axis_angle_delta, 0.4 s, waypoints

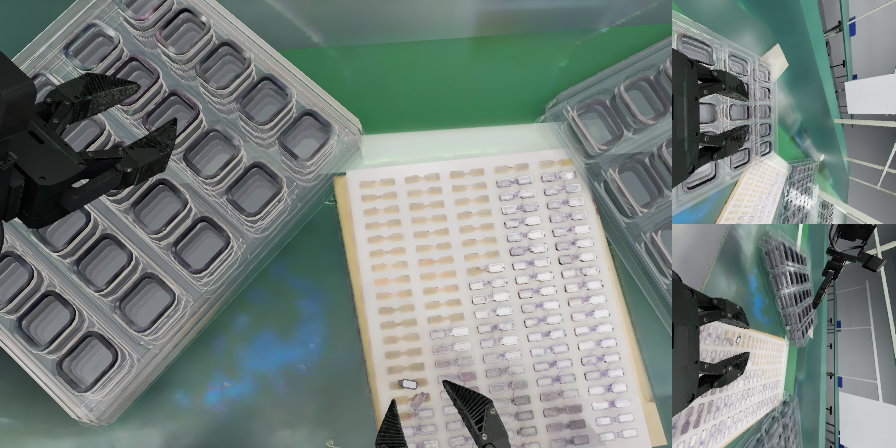R 211 -76 52, 85 26 -46, 30 -96 0, 47. L 479 155 111, 57 -59 -57, -71 -70 1, 47. Camera 164 3 863, 25 -1 -97, -5 -100 0

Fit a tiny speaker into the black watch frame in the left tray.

right position: -2.8 -0.8 -3.4; rotation: -0.21 -0.06 -0.98 9.9; gripper: 2.2
left position: 2.0 0.9 -2.7; rotation: 0.86 -0.51 0.06 1.1; gripper: 1.1
